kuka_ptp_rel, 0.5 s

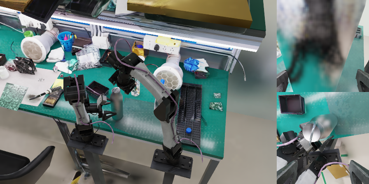R joints 64 104 126 -93 3 82, 168 89 321, 19 27 -94, -28 -91 -31, 69. L joints 27 88 20 -39 81 104, 189 151 108, 41 -90 -16, -90 -42 6, 89. Camera -610 -218 1260, 63 17 -76, 27 -96 0

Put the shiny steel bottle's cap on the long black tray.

R: PTP_REL {A1 0.00, A2 0.00, A3 0.00, A4 0.00, A5 0.00, A6 -0.07}
R: GRIP(69.5)
L: PTP_REL {A1 0.01, A2 -0.17, A3 -0.18, A4 0.50, A5 0.02, A6 -0.54}
L: GRIP(89.4)
